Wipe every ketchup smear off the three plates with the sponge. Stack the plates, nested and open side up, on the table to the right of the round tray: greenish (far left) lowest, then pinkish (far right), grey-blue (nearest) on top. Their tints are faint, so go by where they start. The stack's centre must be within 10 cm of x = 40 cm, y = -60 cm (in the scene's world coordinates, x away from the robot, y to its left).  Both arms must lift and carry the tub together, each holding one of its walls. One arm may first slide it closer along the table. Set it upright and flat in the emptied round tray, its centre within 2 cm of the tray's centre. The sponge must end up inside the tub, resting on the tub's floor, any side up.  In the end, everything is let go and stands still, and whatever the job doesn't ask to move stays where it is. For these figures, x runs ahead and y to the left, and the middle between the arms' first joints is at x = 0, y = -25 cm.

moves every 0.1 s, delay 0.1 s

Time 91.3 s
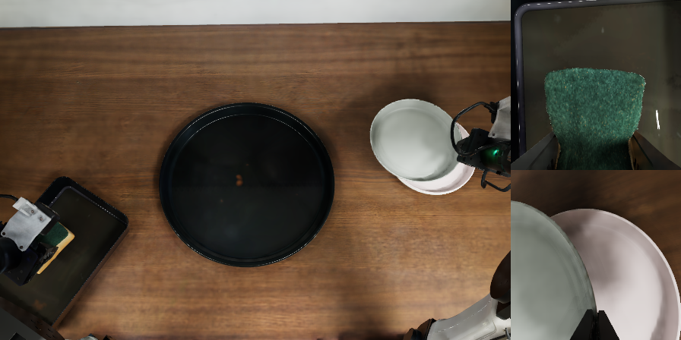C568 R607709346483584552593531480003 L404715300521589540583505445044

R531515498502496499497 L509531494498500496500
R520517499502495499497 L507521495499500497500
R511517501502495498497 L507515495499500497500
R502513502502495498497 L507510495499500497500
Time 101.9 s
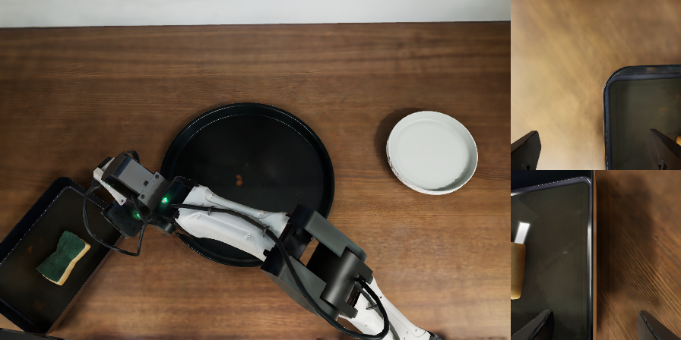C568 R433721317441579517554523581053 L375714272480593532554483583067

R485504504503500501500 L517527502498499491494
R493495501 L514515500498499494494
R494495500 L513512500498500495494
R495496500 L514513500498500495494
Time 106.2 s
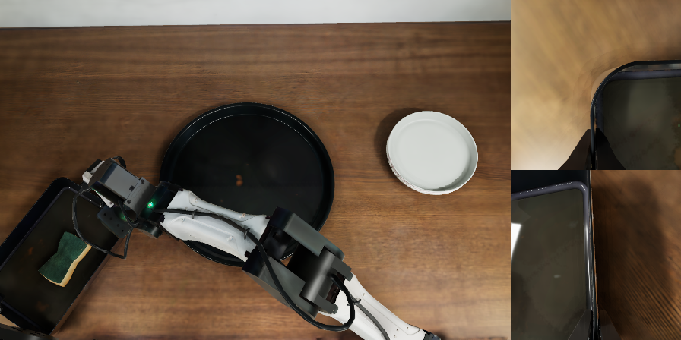C568 R430722318442579521556519581005 L380721272488595528550482585003

R525433512502505502496 L515435522503505503498
R544434524505511504496 L524440544507511505498
R560444530506516505496 L534453560510516504498
R571461530505519503496 L543470565509518503498
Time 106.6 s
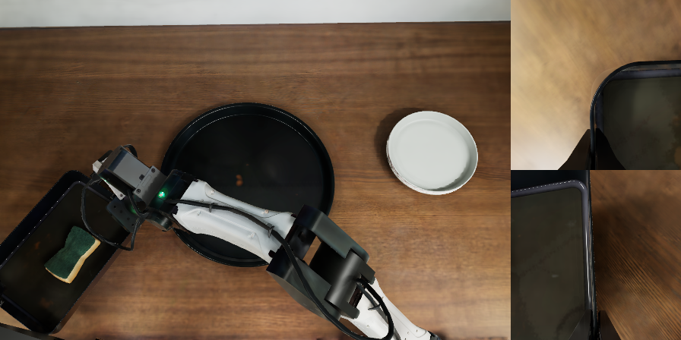C568 R440712319445581522561520577004 L388709276491597523555486582003

R573468527504519503496 L547476563508518502498
R574472524504518503496 L552480559507517501498
R574474521504518503496 L555483555506517501498
R574476518504517503496 L557484552506516500498
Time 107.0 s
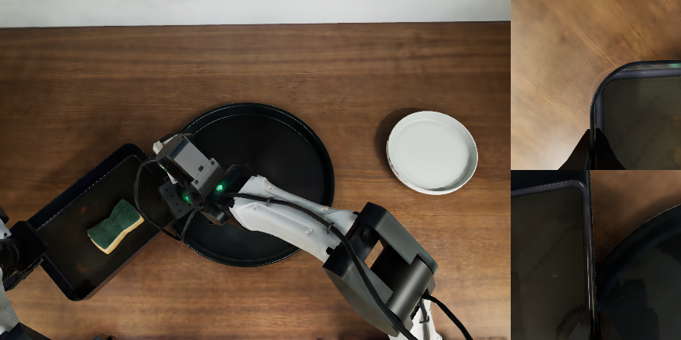C568 R465708326452581534576519562004 L405706295496597526571485568003

R573476517504516503496 L558485550507515501498
R573477516505516503496 L560485548507515500498
R573478515505516503496 L561486548506515501498
R572479514504516503496 L562486547506515501498
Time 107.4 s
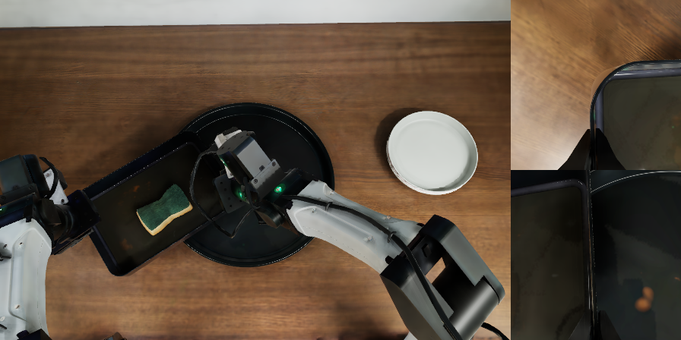C568 R490708329460581542586518548004 L425706309502596526582483555003

R571478515505515504496 L562484548506514501498
R569481516506514504496 L562487546507513502498
R568486517506513504496 L563492545507512502498
R556490515505510504496 L552495536506509502498
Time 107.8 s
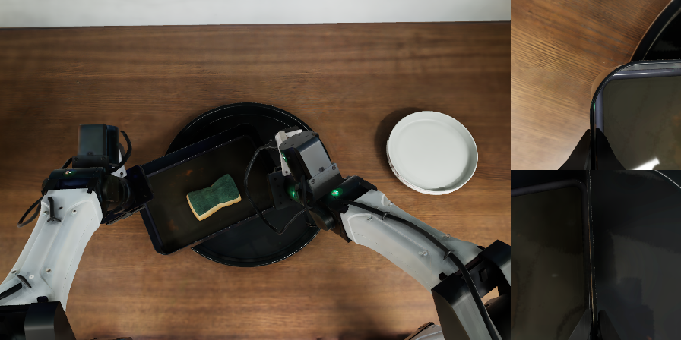C568 R515708331468582548593517534004 L448708321507596526589482541003

R544492513505507504496 L541496529505507502498
R529489512505505504496 L526492522506505502498
R520485511506504504496 L519490520506504502498
R511481510506503504496 L510486516506503502498
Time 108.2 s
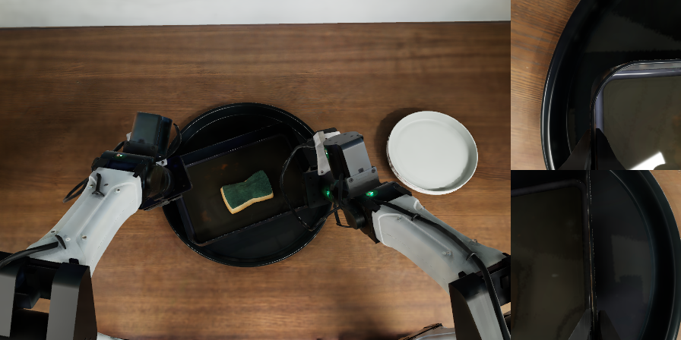C568 R530713332471582549595517528004 L462712327509596525592482536003

R506479510506503504496 L505484515507502502498
R503478509506502504496 L501483513507502502498
R502478509506502504496 L501483513507502502498
R502478509506502504496 L501483513507502502498
R502478509506503504496 L501483513506502502498
R502478509506503504496 L501483513506502502498
R502478509506503504496 L501483513507502502498
R502478509506503504496 L501483513507502502498
R502478509506503504496 L501483513507502502498
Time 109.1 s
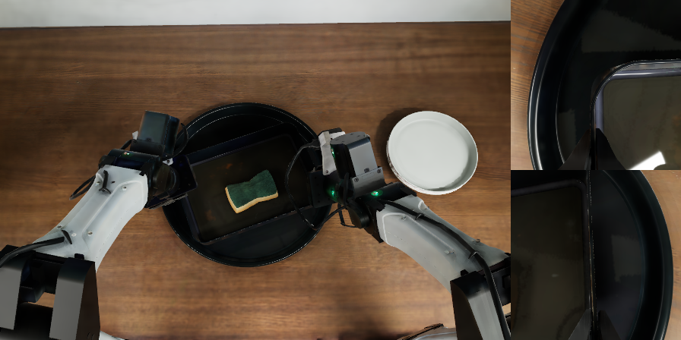C568 R531713332471582550595517527004 L463712327509596525592482535003

R501480508506502504496 L500484512506502502498
R499483506505501503496 L498485510505501503498
R498488505503500503496 L497487508504501504498
R497490504503500502496 L496488507504501504498
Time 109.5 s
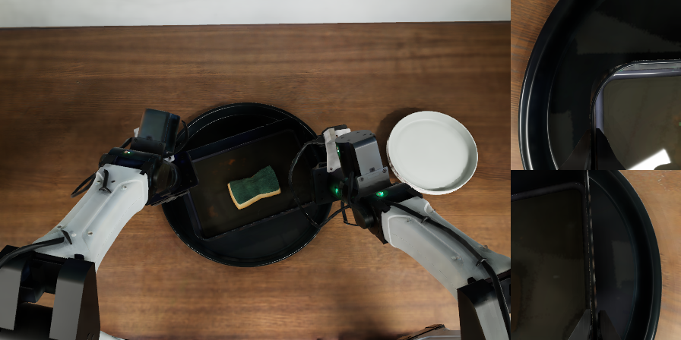C568 R532710333471580552595517526005 L464711329511596527592480534003

R497490504503500502496 L496488507504501504498
R497490504503500502496 L496488507504501504498
R497490504503500502496 L496488507504501504498
R497490504503500502496 L496488507504501504498
R497492504502500502496 L497489506503501503498
R497494503 L496491504503500503498
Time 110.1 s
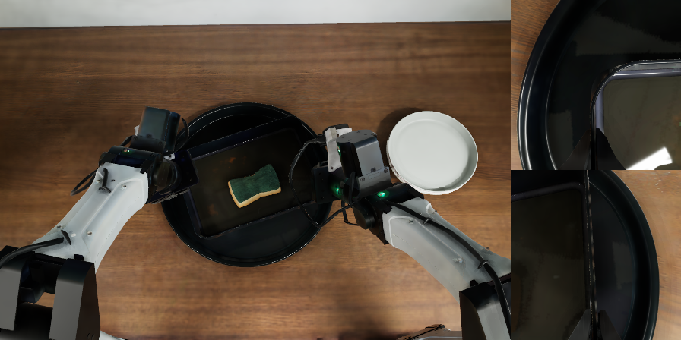C568 R533709334471580553595518525005 L465710330511595528592480533003

R496495503 L496494502503500503498
R496496503 L496494502502500503498
R496496503 L496494502502500503498
R496496502 L496494502502500503498
R497496502 L496495502502500503498
R496507504 L496506504502500503498
R495519505 L495517505502500503498
R495531504 L495529503
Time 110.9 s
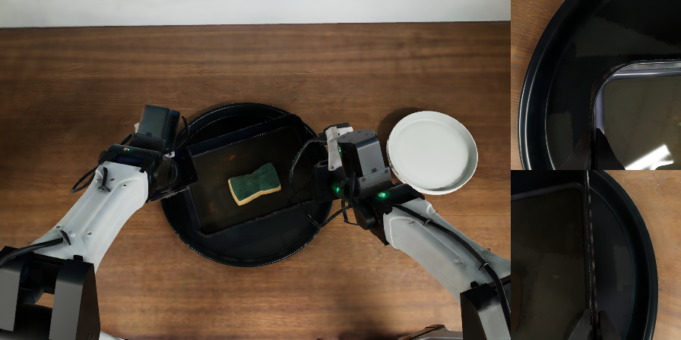C568 R533708336471576558595517525005 L465709333511594533593479531003

R495544498496498500496 L495543495497499502498
R495547493494498500496 L495547489494499502498
R495542492494498500496 L495541488495499502498
R495529493495498500496 L495528489495499502498
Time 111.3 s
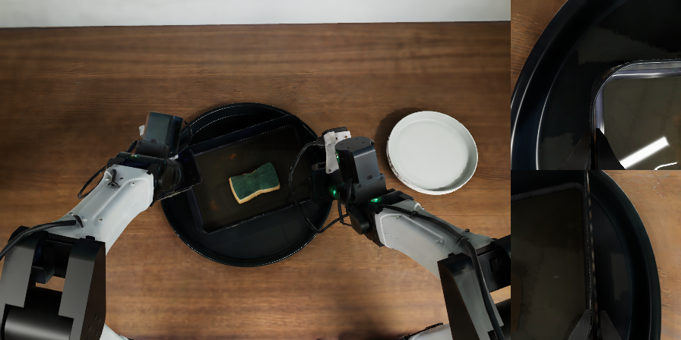C568 R533717337471576559595517525005 L465718334511594534593479531003

R495520493495498500496 L495519489496499502498
R496516493495498500496 L495516490496499502498
R496516493495498500496 L495516490496499502498
R495516493495498500496 L494516490496499502498
R495516493495498500496 L494516489496499502498
R495516493495498500496 L495516490496499502498
R495516493495498500496 L495516489496499502498
R495516493495498500496 L495516490496499502498
R497516494495498500496 L495516489496499502498
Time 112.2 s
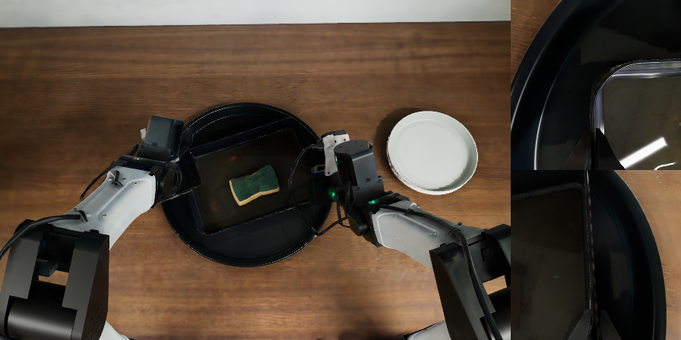C568 R533719337470576558595518525005 L465719334510594534593479531003

R498514494496499499496 L495516489496499501498
R498512493496499499496 L496516489496499501498
R499512493496499499496 L496516489495500501498
R499512493496499498496 L497516489495500501498
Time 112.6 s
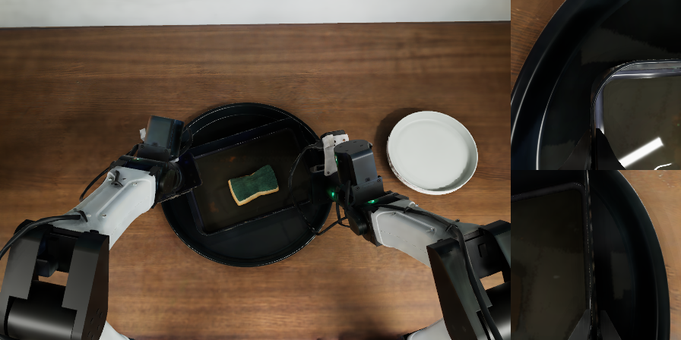C568 R532720338469576558595519526005 L464719334509594534593479531003

R500507496498499499535 L498510494497500500540
R500502499499500499535 L499503498499500500540
R503503499499501498522 L499503498499498499528
R507504499499503496500 L499503498499496498505
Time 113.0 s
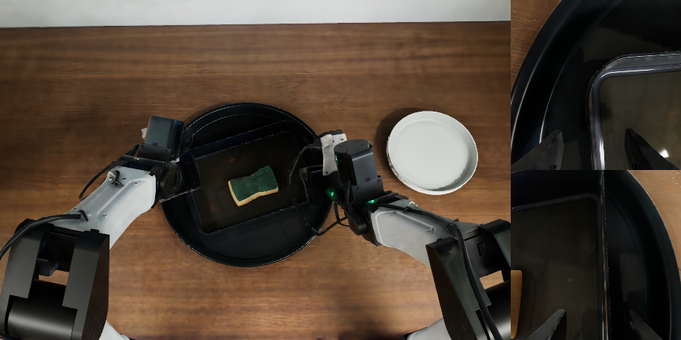C568 R530719337465574557593522528038 L464720334509594533594481528043

R508489501499503495500 L499488499499495498500
R508474502500504495500 L499473500499495498500
R509448503502504496500 L498447503501495498500
R510429505504504496500 L498425509506495497500
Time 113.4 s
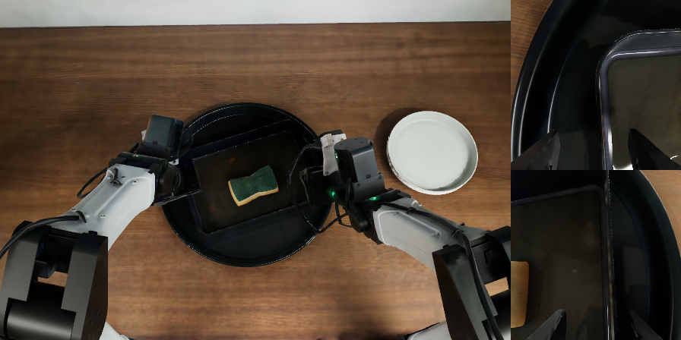C568 R530714336465577553593523528038 L463715331508596526595485528046

R523432491505504497500 L487427494507494497500
R536443477505504497500 L476439477507494497500
R541464470502504496500 L471459469504494497500
R539479471501503495500 L473472471503495497500
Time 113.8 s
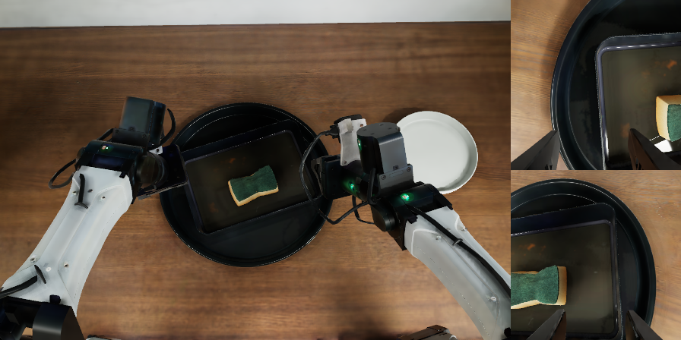C568 R536691330464573558593524528038 L458692326508594533594482528046

R530495476499502494500 L482489475499496497500
R525504480497502493500 L488498480498496497500
R518511486496502493500 L495502488498496496500
R515514491496503493500 L497504491498496496500
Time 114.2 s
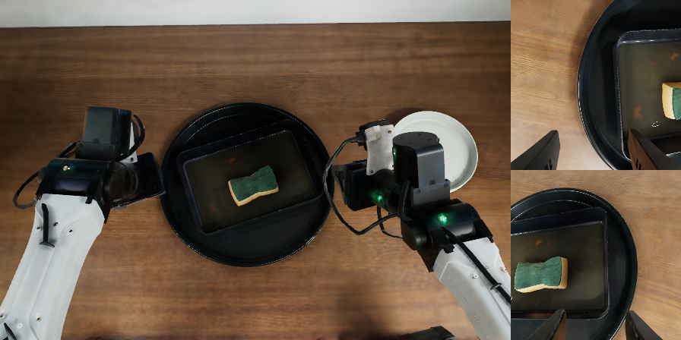C568 R541685325463572559593523530038 L453688320508594535595482527046

R514515493496504494500 L499505494498495496500
R514515493496504494500 L499505494498494497500
R514515493496505494500 L499505494498494497500
R514515493496504494500 L498505494498494497500
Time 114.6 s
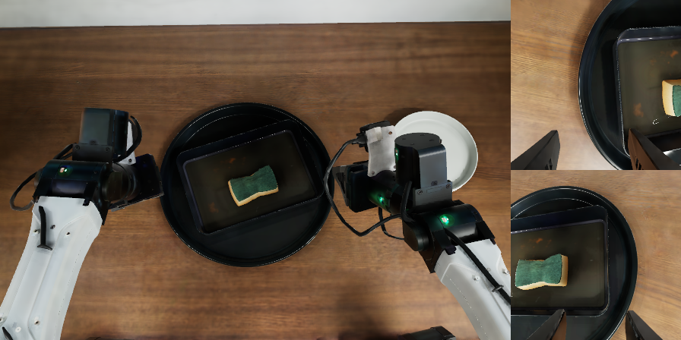C568 R541685325463572559592523530038 L453688320509593534595482526046

R514514493496505494500 L498505494498494497500
R514514494496505494500 L499505494498494497500
R514514494496505493500 L498505494498494497500
R514515494496505493500 L498505494498494497500
R514515494496505493500 L498505494498494497500
R514515494496505493500 L498505494498494497500
R514514494496505493500 L499505494498494497500
R514515494496505493500 L499504496498494497500
R513512496497504494500 L500502498499495497500
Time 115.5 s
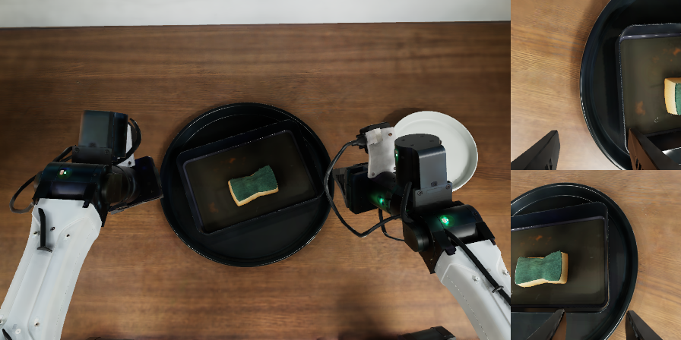C568 R541686324463573558592523530038 L452688319509594534595482527046

R512511496498504494500 L499502498499496497500
R512510496498504495500 L499502498499496498500
R513510497498504494500 L500502498499496498500
R512509497498504495500 L500502498499496498500
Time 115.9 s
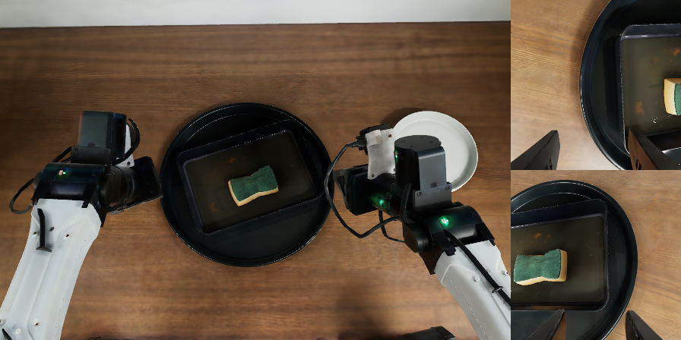C568 R541687323463573557592523530038 L452688319509594534594481528046

R513509498498505494500 L500502498499496498500
R513509498498505494500 L500502498499497498500
R513509498498505494500 L500502498499497498500
R512509497498504495500 L500502499499497498500
R512509497498504495500 L500502499499497499500
R511508498498504495500 L499502498499497499500
R510507498498504496500 L499502499499497499500
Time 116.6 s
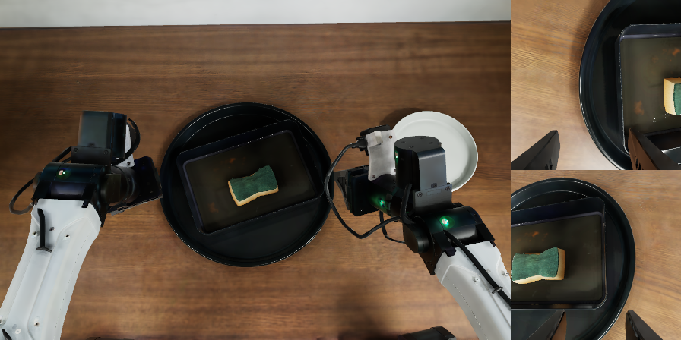C568 R542687323464574557593523529038 L452689319509594533594481528046

R509506499499503496500 L499502499499497499500
R509506499499503496500 L499502498499497499500
R509506499499503496500 L499502499499497499500
R509506499499503496500 L499502499499497499500
R509506499499503496500 L499502499499497499500
R508506499499503496500 L499502499499497499500
R507505499499503497500 L499502499499497499500
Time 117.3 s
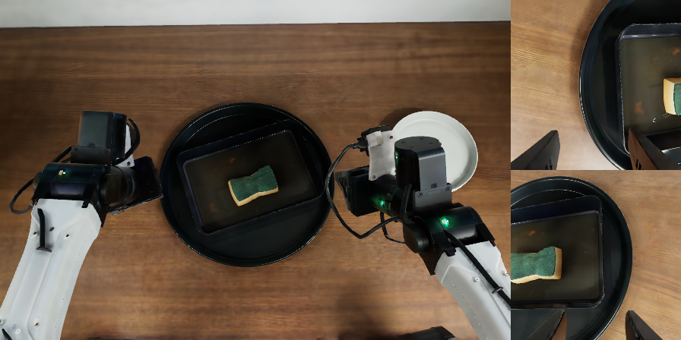C568 R543688323465574557593521529038 L452689319509594533594481528046

R505503499 L499502499499497499500
R504502499 L500502499499497499500
R503502499 L500501499
R503503499
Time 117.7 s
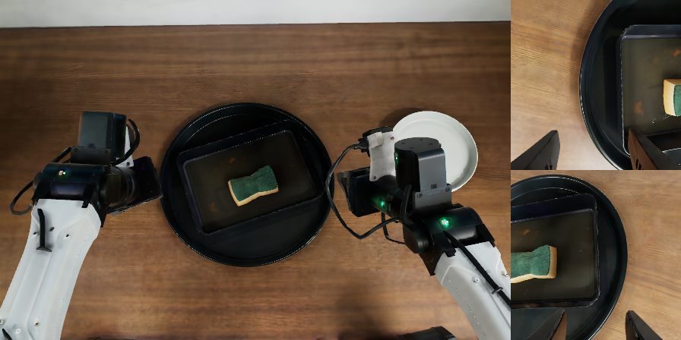C568 R543688323467575558594520527038 L452689319509594533593480530046

R503502499
R503502499
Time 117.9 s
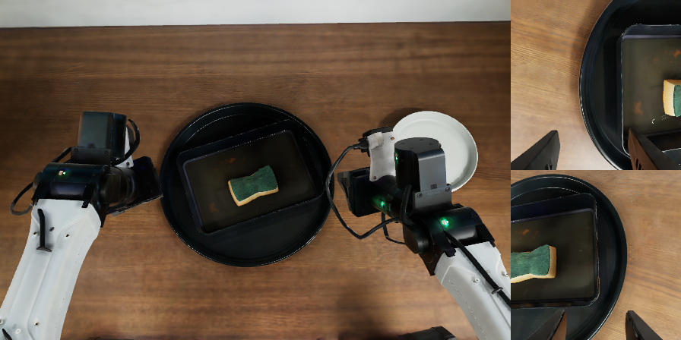C568 R543688323467575558594520527038 L452689319509594533593480531046

done
